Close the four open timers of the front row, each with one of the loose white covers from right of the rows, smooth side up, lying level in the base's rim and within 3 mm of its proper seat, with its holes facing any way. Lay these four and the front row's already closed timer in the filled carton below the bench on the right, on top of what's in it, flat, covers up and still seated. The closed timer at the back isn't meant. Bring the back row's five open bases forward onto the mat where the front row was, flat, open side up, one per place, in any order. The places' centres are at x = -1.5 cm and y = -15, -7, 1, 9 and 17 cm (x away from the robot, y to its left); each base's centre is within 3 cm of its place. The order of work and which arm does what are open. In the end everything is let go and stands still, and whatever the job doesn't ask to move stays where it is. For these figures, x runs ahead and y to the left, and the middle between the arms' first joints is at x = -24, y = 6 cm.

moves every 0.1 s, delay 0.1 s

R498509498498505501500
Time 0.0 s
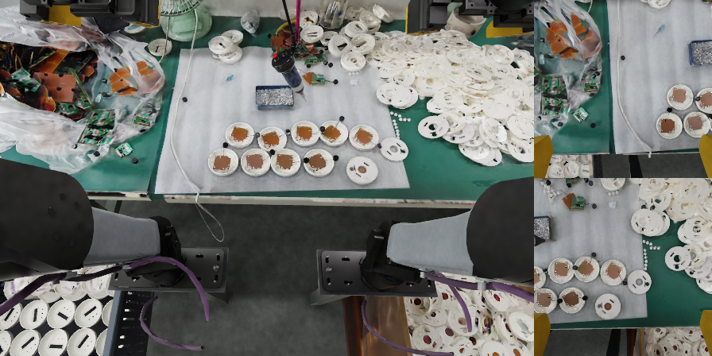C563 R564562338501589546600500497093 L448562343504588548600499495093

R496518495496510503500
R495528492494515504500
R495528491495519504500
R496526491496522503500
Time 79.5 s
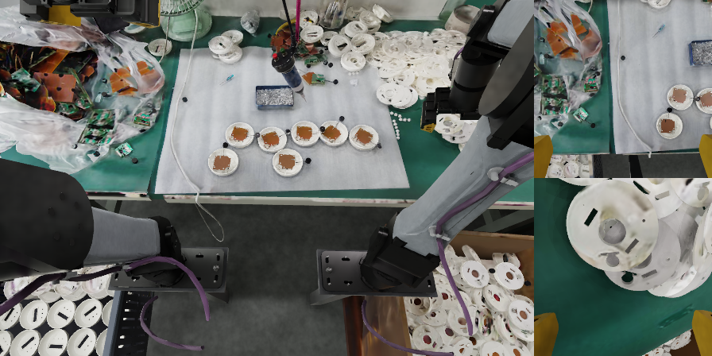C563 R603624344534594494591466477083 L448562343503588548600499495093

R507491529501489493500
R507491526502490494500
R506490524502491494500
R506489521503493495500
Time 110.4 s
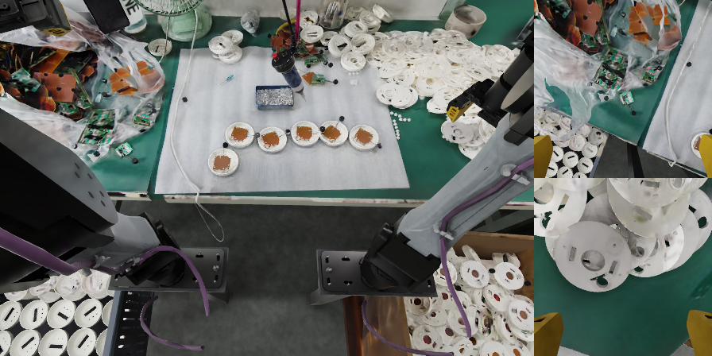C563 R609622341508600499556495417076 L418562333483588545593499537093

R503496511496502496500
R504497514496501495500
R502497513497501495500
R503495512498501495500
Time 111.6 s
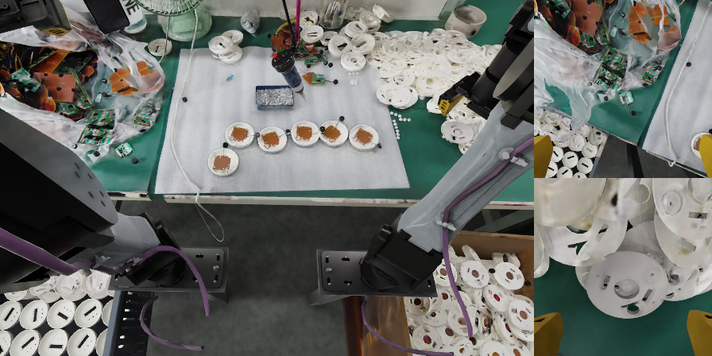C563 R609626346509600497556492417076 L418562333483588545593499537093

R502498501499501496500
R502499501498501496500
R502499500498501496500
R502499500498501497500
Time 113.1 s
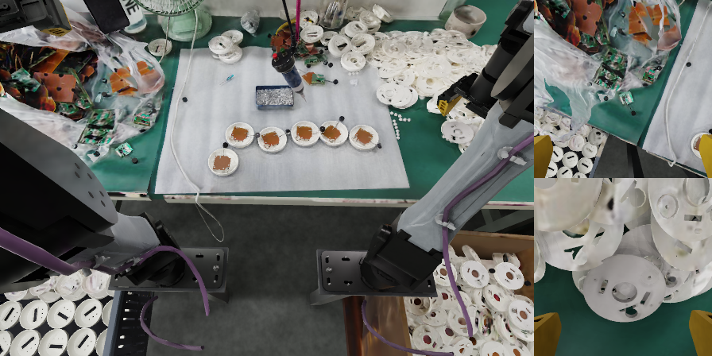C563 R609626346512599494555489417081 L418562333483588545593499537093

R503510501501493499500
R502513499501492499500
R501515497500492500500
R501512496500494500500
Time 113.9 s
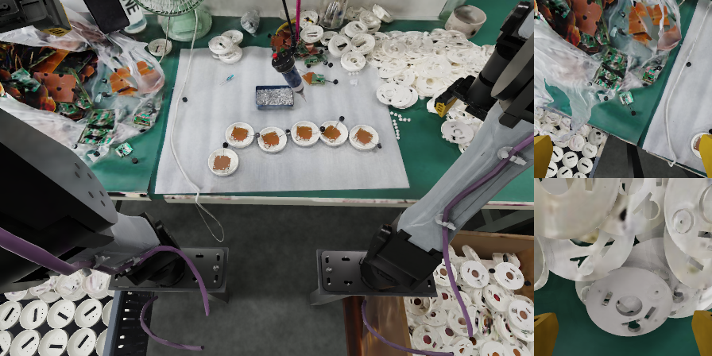C563 R610628348514599497560489421082 L418562333483588545593499537093

R500506496
R500505497
R500503498
R501502499
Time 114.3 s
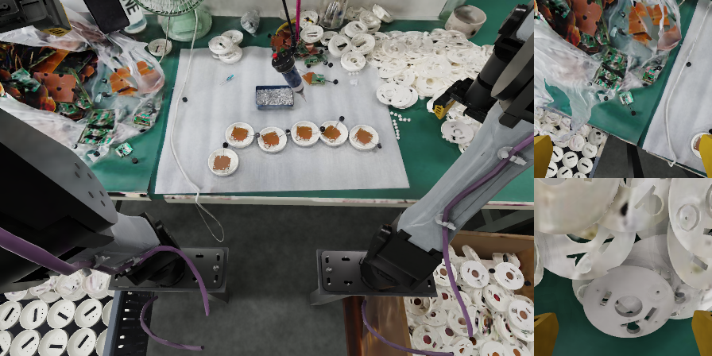C563 R610630347513599497562489422083 L418562333483588545593499537093

R500501498
R500501499
hold
hold
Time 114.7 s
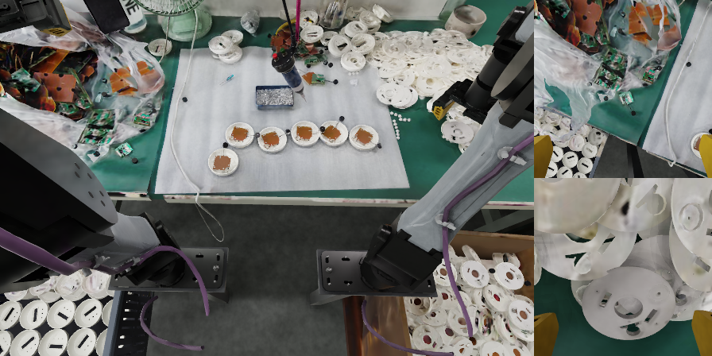C563 R610630347513599497562489422083 L418562333483588545593499537093

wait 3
R501502500
R502505500
R503508499
R502509499
R501507500
R501503501
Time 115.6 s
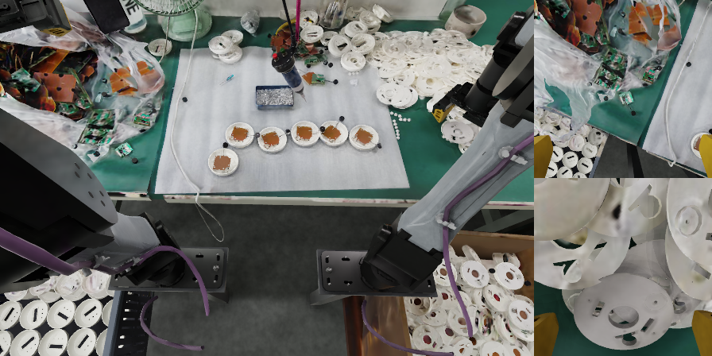C563 R611632346513599496561489422083 L418562333483588545593499537093

hold
hold
hold
R499501501500499501474
R499501500499499501474
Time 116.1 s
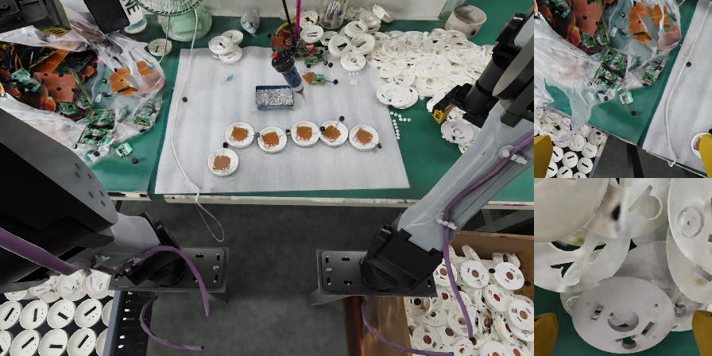C563 R611632346513599497562489422072 L418562333483588545593499537093

R499500501500500500485
R500499501
hold
hold
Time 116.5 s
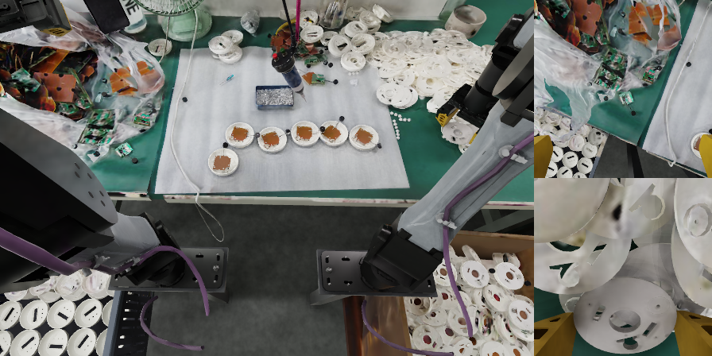C563 R611633346513599496562489422059 L418562333483588545593499537093

R499489501500500500488
R497478502500500500488
R483466499500500500488
R470454495501501501490
R458458490
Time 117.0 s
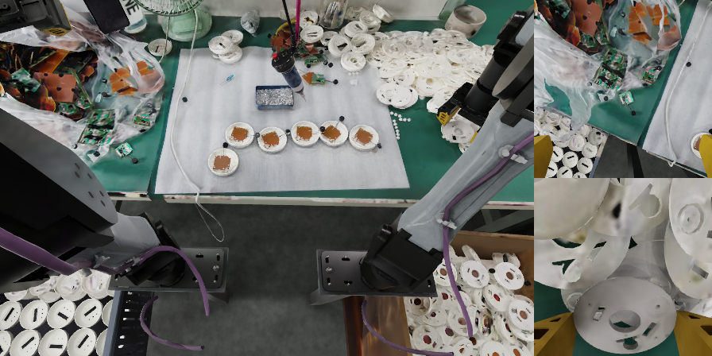C563 R609630346512599495562488423058 L418562333483588545593499537093

R450465487502503501490
R449480481500504502490
R449490479499505503490
R451491480499505503490
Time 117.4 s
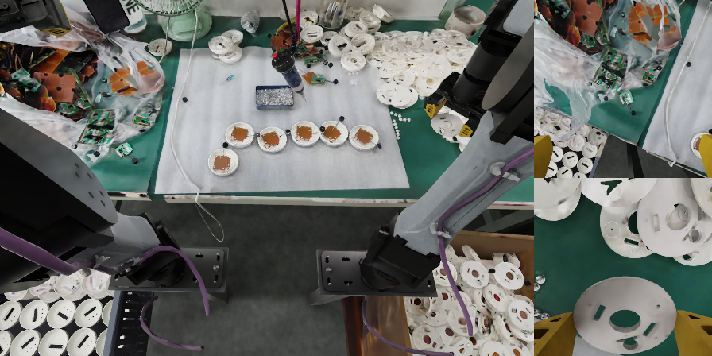C563 R595624343513599496563489423058 L418562333483588545593499537093

R450489482501505503490
R464487488502505502490
R463488487502506502490
R461490486501506502490
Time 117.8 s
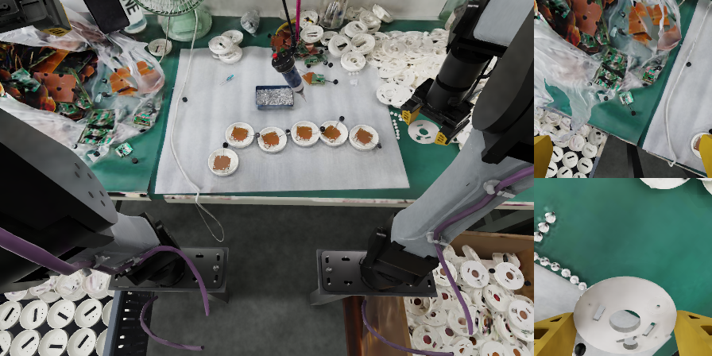C563 R583623340512599496561490422058 L418562333483588545593499537093

R452491482501505503490
R464489486501504502490
R465489485501505503490
R462491483501506503490
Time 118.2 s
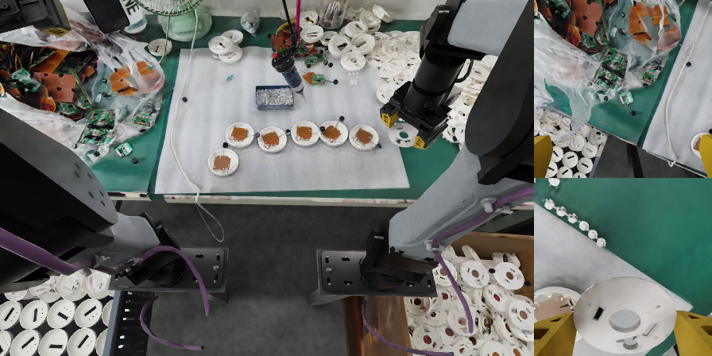C563 R572622337511599497561491421058 L418562333483588545593499537093

R459493480500506503490
R454491480500505503490
R455491480500506503490
R462492480499507503490
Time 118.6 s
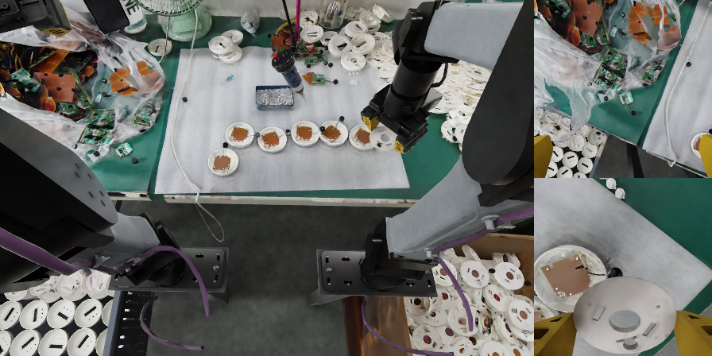C563 R559622334510600499560493421058 L418562333483588545593499537093

R462493478499507503490
R461493477499507503490
R466493479499506502490
R464492479499506503490
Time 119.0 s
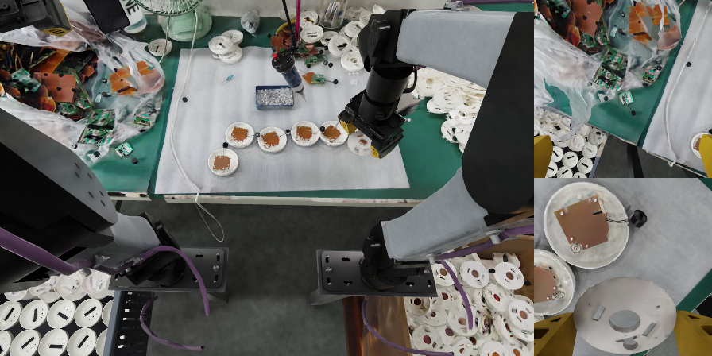C563 R547622331508600499560495420058 L418562333483588545593499537093

R464493478498508502490
R470494478498507502490
R468493479498507502490
R466493479498507502490
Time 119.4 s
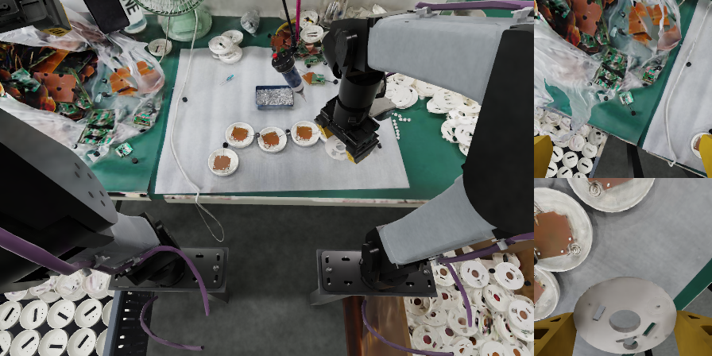C563 R537622329507600500558496418058 L418562333483588545593499537093

R472493481498506502490
R467493483498506502490
R465492486498507502490
R468492488498506502490
